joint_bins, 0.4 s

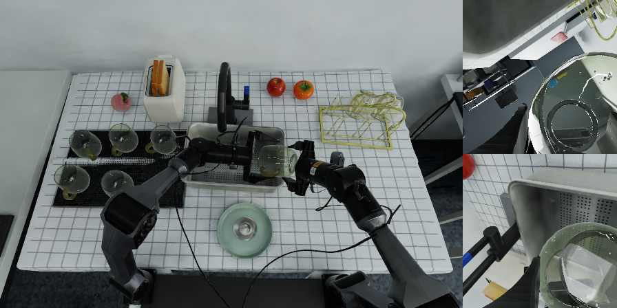R joints 20 74 -62 11 44 109, 317 -144 221, 51 36 -78, -85 13 -50, 83. L joints -29 112 -79 -91 54 -31, 340 -96 204, 4 -96 -27, 84 -11 53, 99. Camera 9 -1 937, 42 3 -91, 3 -100 -2

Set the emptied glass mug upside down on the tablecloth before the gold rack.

118 123 128 135 135 112 107 132 120 137 130 130 131 255
